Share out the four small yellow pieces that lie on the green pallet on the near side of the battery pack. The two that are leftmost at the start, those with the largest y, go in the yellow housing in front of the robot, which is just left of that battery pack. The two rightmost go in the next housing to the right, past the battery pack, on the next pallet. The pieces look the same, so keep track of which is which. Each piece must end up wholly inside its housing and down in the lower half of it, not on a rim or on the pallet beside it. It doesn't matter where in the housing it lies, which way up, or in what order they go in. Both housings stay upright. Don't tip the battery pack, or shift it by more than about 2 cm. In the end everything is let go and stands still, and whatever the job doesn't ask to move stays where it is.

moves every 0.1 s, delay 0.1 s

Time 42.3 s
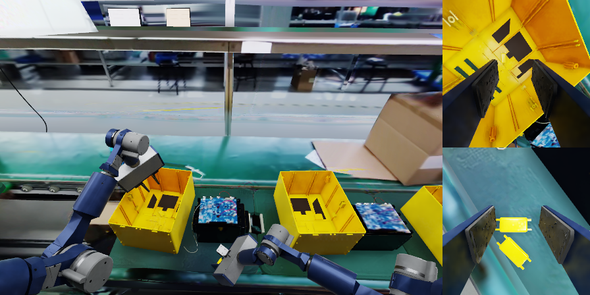C541 R498709328460587529558499582049e592623274 L434661377504596527573478565037e424610289 E500541

R500502500
R500502500
R500503499
R500503499
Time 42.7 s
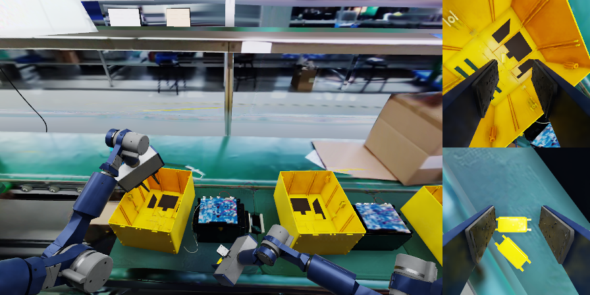C541 R498710328460587530558499582049e592623274 L434661377505596527573478565037e424610290 E500541

R500500500
R500500500
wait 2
R499500501
R497500502
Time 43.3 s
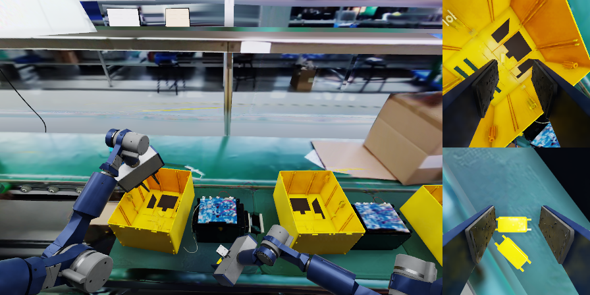C541 R497710328460587529558499582049e591623274 L434661377505596527573478565037e424610289 E500541

R498500502
R500500500 B500500500
R500500500
hold
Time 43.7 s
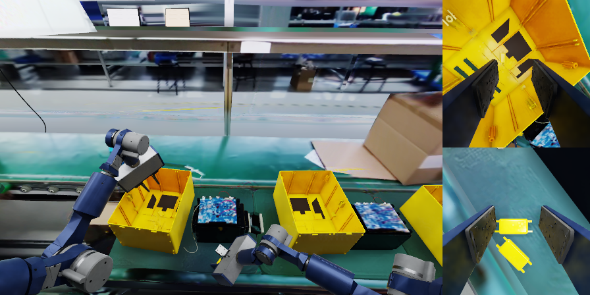C541 R496710328459587529558499582049e591623274 L434661377505596527573478565037e424610289 E500541

hold
hold
hold
R500500500500500500495
R500500500500500500495
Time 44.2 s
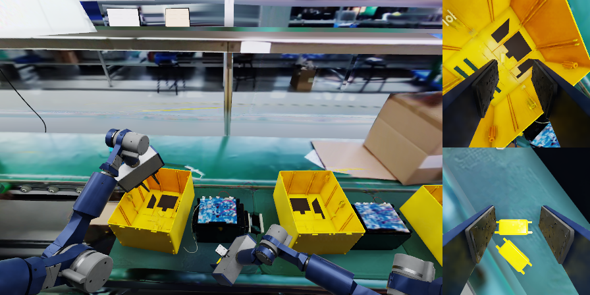C541 R497710328459587529558499582048e591623274 L434661377505596527573478565037e424610289 E500541

R500500500500500500492
R500500500500500500492
R500500500500500500492
R500500500500500500492
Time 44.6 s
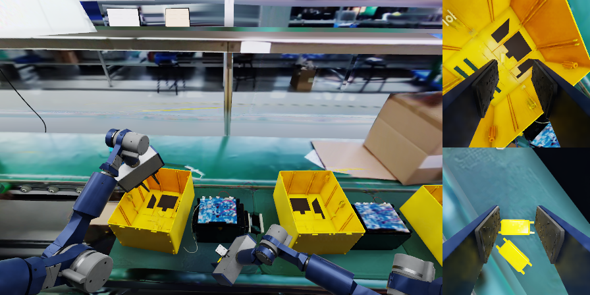C541 R497710328459587529558499582037e591623274 L434661377505596527573478565037e424610289 E500541

R500500500500500500492
R500500500500500500492
R500500500500500500492
R500501500500500500495
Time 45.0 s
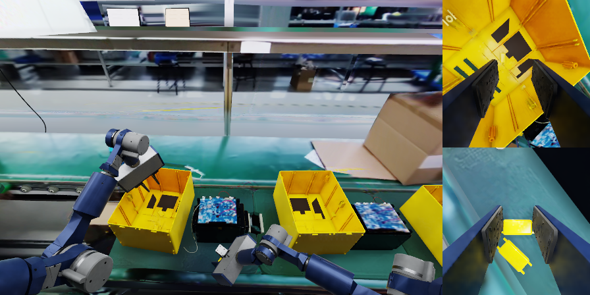C541 R497710328459587529558499582032e591623274 L434661377505596527573478565037e424610289 E500541

R500501500500500500495
R500500500500500500506
hold
hold
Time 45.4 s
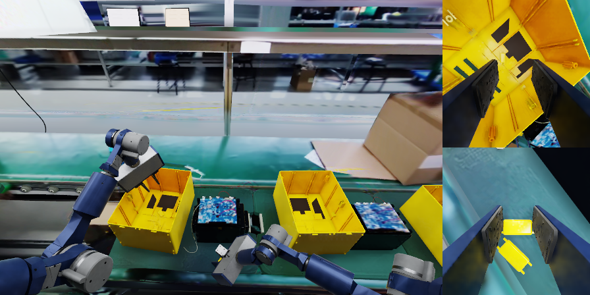C541 R497710328459587529558499582032e591623274 L434661377505596527573478565037e424610289 E500541

hold
R502491500
R504483500
R516473503
R528465504
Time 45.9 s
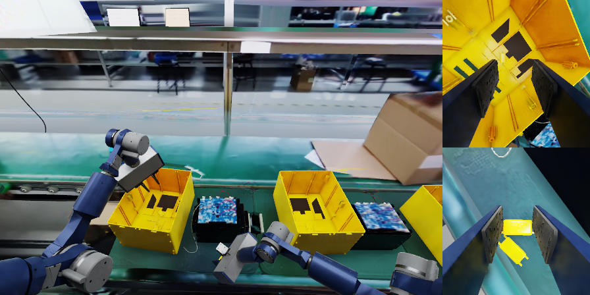C541 R498705328459587529558499582032e594622275 L434661377504596527573478565037e424610289 E500541

R538467506
R542471506
R543473507
R542473507
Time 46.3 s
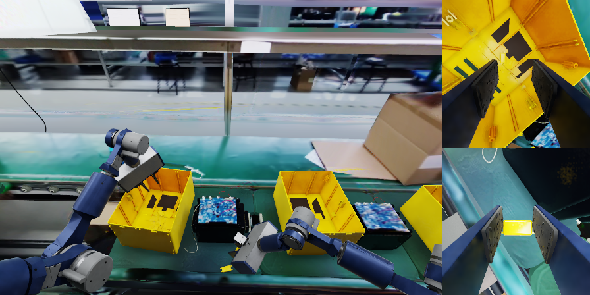C541 R514691331459587529557499582032e611618277 L434661377505596527573478565037e424610289 E500541

R543473507
R543473508
R542472508
R542472508499502500500
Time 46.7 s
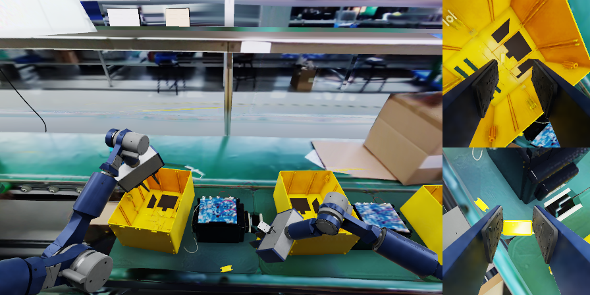C541 R534677334459587529558499582032e630608278 L434661377505596527573478565037e424610289 E500541

R543473508498503499500
R543473508498503499500
R542472508498503500500
R542472508498503499500
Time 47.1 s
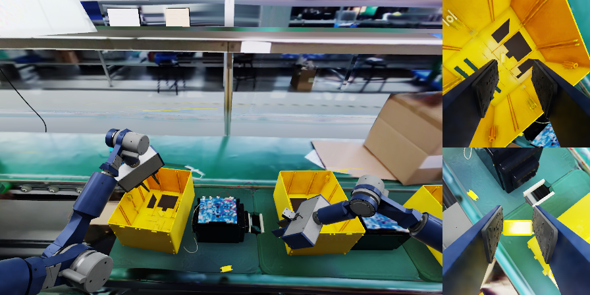C541 R550667337461588528561501579032e642598277 L434661377505596527573478565037e424610289 E500541

R538474507
R535477506499501500500
R520488503
R505497501
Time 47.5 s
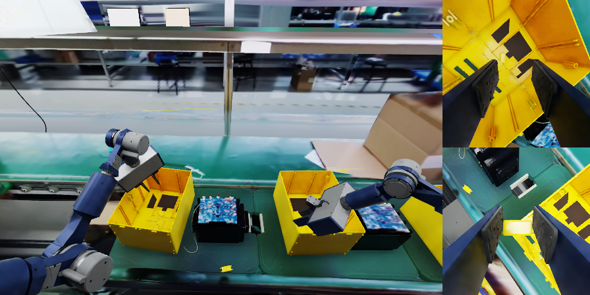C541 R566656341463588528563502577032e651589274 L434661377505596527573478565037e424610290 E500541

hold
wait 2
R501502506500502500500e497503502
R506506523501507499500e491510505
R513512542502514499500e483518508
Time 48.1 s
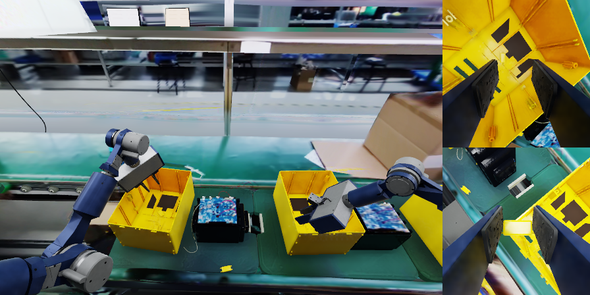C541 R566656343463588529565502576032e650589275 L434661377505596527573478565037e424610289 E500541

R520519554501520499500e476525509
R527528555499525498500e469531510
R534539548496528498500e464533508
R535550533493529499500e460534505
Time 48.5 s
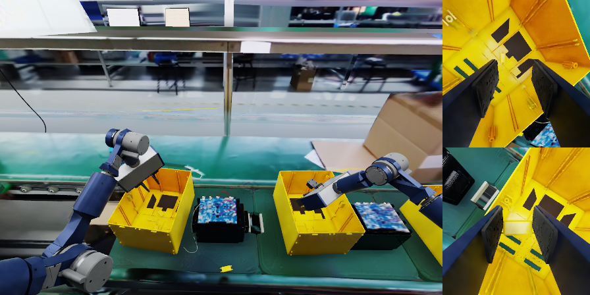C541 R579669369479590539589500546032e637602279 L434661377505596527573478565037e424610289 E500541

R534559513489530499500e458533502
R528565492486528498500e458529500
R519566475485524498500e461525498
R511559466485519499500e467520496
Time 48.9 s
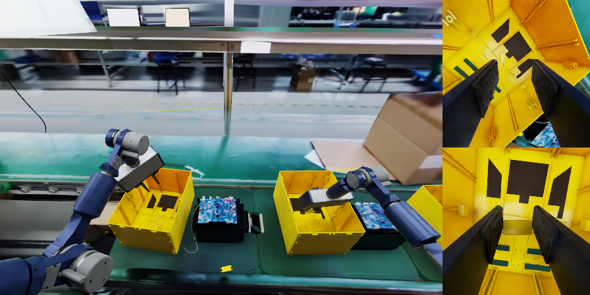C541 R593696368497596526600502505032e621613279 L434661377505596527573478565037e424610289 E500541

R504544467488514500500e474514497
R500526478492508500500e485508497
R500510492497502500500e493502500
hold
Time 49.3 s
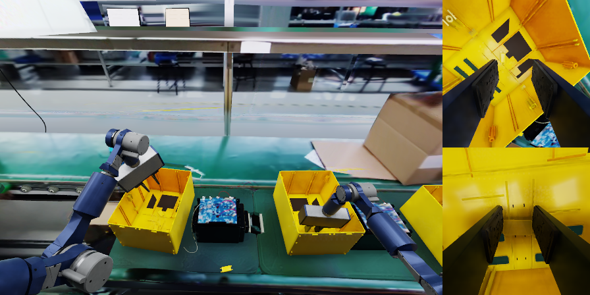C541 R594709357500599514600502491032e613618278 L434661377505596527573478565037e424610289 E500541

hold
hold
hold
R500500500500500500522
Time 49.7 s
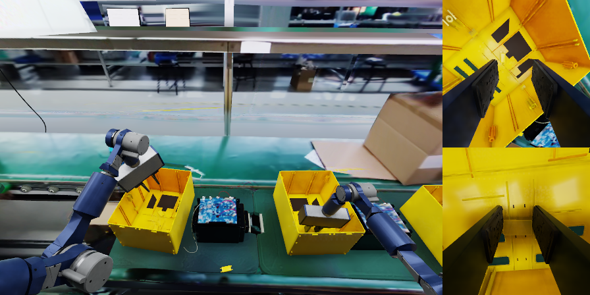C541 R594709358500599514600502491032e613618278 L434661377505596527573478565037e424610289 E500541

R500499500500500500522
R500487499500500500506
R500475500
R500462501500500500506
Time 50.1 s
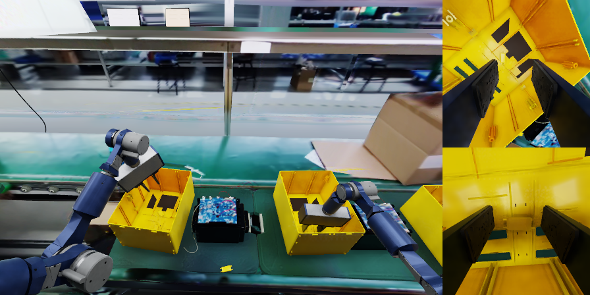C541 R593705357499599514600502491054e614618278 L434661377505596527573478565037e424610289 E500541

R499452502501500500506
R498451500
R497451498501500501500
R486456494
